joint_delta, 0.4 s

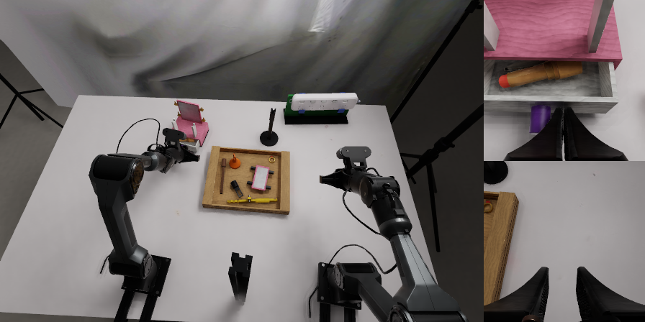R joints 2 57 -42 0 42 0, 269 -281 214, 58 5 -81, 6 -100 -2, 22. L joints 2 118 -52 22 -15 -16, 448 242 36, 69 -15 -71, -21 -98 0, 0. Camera -119 -6 930, 51 2 -86, 5 -100 0

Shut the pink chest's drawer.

R500500500500500500501 L493526457531514464500
